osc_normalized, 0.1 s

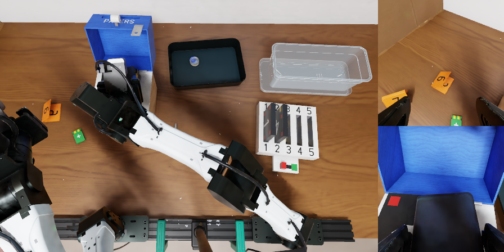R 401 222 185, 87 10 -49, 11 -99 -2, 61. L 246 423 287, 70 51 -51, 59 -81 0, 56. Camera 62 33 786, 32 0 -95, 1 -100 0

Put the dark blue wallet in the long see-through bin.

[0.000, 0.000, 0.000, -0.002, 0.004, 0.000, -0.17, 0.000, 0.000, 0.000, 0.000, 0.000, 0.000, -0.26]
